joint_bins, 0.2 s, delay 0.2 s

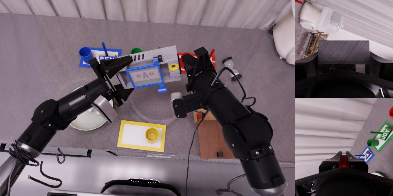R joints 23 82 -90 3 33 -100, 411 -115 355, 86 38 -34, -25 -26 -93, 8. L joints -20 89 -70 69 -39 2, 386 24 331, 57 -82 7, 27 27 93, 70. Camera 152 -26 762, 35 1 -94, 5 -100 1

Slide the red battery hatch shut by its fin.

128 128 127 129 129 127 100 133 129 138 129 126 111 86
